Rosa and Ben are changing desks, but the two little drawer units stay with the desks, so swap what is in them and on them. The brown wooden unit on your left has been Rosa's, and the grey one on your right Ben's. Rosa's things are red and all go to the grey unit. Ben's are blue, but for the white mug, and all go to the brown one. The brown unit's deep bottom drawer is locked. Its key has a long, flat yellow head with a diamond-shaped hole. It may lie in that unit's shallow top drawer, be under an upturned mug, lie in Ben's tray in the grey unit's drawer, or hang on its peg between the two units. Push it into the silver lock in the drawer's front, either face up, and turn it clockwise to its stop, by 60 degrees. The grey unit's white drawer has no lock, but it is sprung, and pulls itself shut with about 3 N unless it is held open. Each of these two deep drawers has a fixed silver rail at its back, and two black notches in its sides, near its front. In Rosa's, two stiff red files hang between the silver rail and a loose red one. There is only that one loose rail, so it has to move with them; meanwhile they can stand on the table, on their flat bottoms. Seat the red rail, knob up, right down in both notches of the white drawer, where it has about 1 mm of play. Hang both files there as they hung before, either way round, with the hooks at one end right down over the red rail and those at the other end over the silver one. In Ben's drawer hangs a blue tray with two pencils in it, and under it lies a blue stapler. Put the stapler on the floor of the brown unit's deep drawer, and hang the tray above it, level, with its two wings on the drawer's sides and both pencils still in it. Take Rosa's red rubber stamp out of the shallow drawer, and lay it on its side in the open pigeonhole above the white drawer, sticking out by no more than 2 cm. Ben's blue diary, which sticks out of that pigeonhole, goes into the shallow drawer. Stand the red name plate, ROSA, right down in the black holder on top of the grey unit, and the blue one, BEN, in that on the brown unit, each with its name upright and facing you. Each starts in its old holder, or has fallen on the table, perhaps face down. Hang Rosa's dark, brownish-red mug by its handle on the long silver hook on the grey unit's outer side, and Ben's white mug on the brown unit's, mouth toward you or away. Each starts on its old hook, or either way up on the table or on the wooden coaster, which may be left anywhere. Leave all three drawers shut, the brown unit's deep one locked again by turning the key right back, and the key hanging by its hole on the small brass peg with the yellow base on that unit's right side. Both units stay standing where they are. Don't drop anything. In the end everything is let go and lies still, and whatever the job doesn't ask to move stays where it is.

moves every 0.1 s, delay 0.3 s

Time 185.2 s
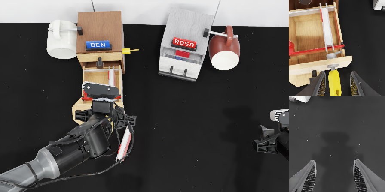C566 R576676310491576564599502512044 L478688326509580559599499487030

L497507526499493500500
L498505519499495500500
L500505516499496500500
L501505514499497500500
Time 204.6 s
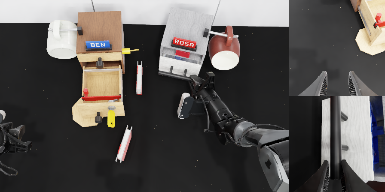C566 R535709358468542585514413548013 L423677310514576563598500478026

R488502454
R488502455
R489501458499500500490
R492501468
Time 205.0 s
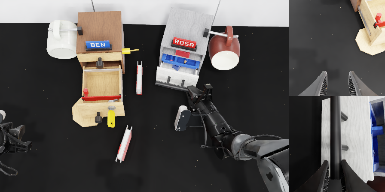C566 R533709350468542585514413548013 L423677310514576563598500478026

R494502473
R495501476
R496501477
R497501482
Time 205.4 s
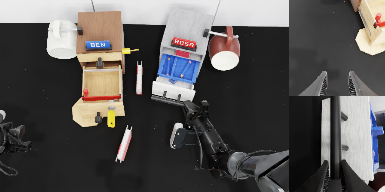C566 R529709337469542585514413547013 L423677310514576563598500478026

R498501484
R498501485
R498501485
R498501486
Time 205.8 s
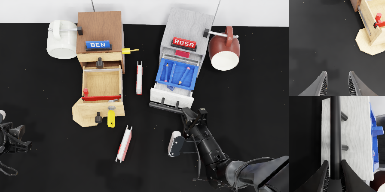C566 R528709332469542585514413547013 L423677310514576563598500478026

R499501489
R499501489
R499501488
R499501490
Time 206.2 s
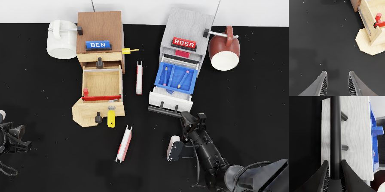C566 R527709329469542586514413547013 L423677310514576563598500478026

R500501492
R501501494
R501501494
R501501494
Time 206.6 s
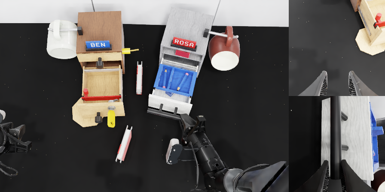C566 R526709327469542586514413547013 L423677310514576563598500478026

R501501494
R501501495
R501501497
R501501498
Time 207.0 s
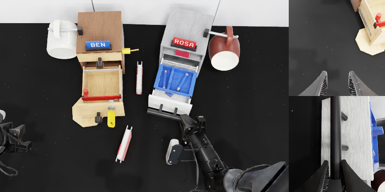C566 R526709327469542586514413547013 L423677310514576563598500478026

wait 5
L513498508
L526497515
L522496515
L523494519502499500500
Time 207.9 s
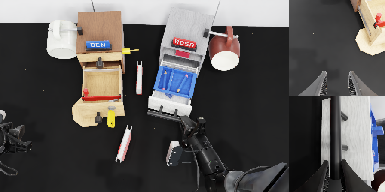C566 R526709326469542585513413547013 L424678310515576563598499478026

L528494522
L536493525
L524493520503499501500
L525494520503499501500
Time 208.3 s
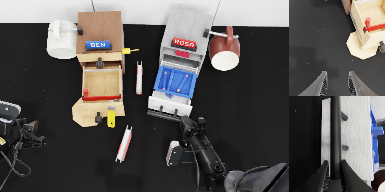C566 R526709326469542585513413547013 L431677312515577562597499477026

L530495521503500500500
L538495524
L527495518
L529496518
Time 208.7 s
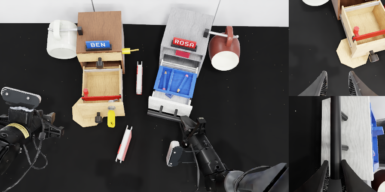C566 R526709326469542585513413547013 L441678319515578561597499477026

L534497519
L541498521
L543500521502501500500
L543501520
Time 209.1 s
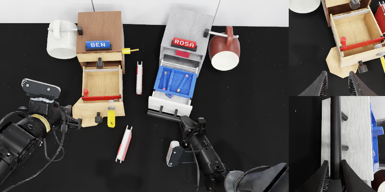C566 R526709326469542585513413547013 L451678324515578561597499477026

L543502519
L543504517
L543505516
L542506516
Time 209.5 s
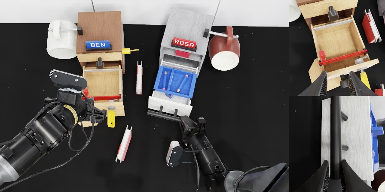C566 R526709326469542585513413547013 L465680330516578561597499476026

L542506515
L542507514502501500500
L543507514
L543507514
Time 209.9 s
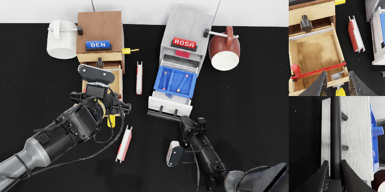C566 R526709326469542585513413547013 L479683335516578561597499476026

L543507514
L543508513
L541508512
L537506511501501501500
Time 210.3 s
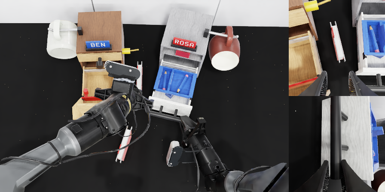C566 R526709326469542585513413547013 L493686339517578561597498476026

L532504510
L526503508
L520502505
L517502503
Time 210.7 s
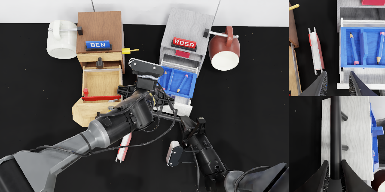C566 R526709326469542585513413547013 L505690343516578561597499475026

L515501502
L514500502
L512500501
L512500501
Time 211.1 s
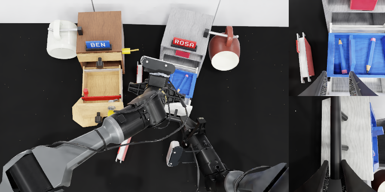C566 R526709326469542585513413547013 L511691345516578561597499475026

L511500502
L512500502
L509500501
L506499499
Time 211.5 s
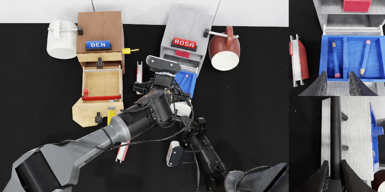C566 R526709326469542585513413547013 L514692346516578561597499475026

L504498499
L503497499
L503497499
L503497499
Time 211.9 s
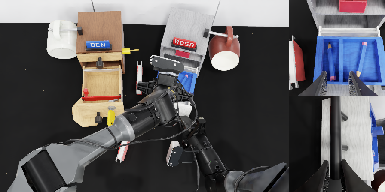C566 R526709326469542585513413547013 L516693346516578561597499475026

L503498499
L502499500
hold
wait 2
L501505508501501500500
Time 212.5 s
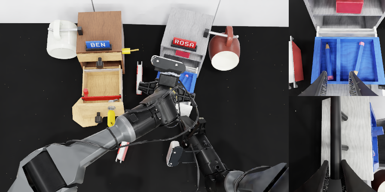C566 R526709326469542585513413547013 L517693346516577561597499475026

L502510513
L502509514
L502509514
L502507513
L503507512
